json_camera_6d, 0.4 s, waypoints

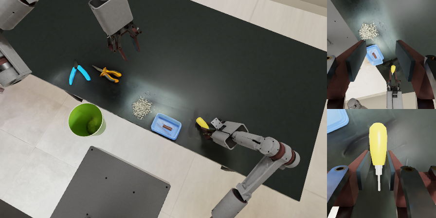R 174 74 793, -28 -6 96, 75 -63 18, 23. L -104 -181 634, 17 45 88, 74 -64 19, 42. Camera 831, 0 -27 -96
{"right": {"position": [0.174, 0.074, 0.793], "rotation": [-0.597, -0.771, -0.222, 0.753, -0.634, 0.176], "gripper": 0.023}, "left": {"position": [-0.104, -0.181, 0.634], "rotation": [-0.647, -0.622, 0.442, 0.744, -0.641, 0.188], "gripper": 0.042}}

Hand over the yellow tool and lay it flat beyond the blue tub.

{"right": {"position": [0.173, 0.081, 0.815], "rotation": [-0.599, -0.770, -0.220, 0.749, -0.636, 0.185], "gripper": 0.000}, "left": {"position": [-0.104, -0.181, 0.634], "rotation": [-0.647, -0.621, 0.443, 0.744, -0.641, 0.189], "gripper": 0.044}}
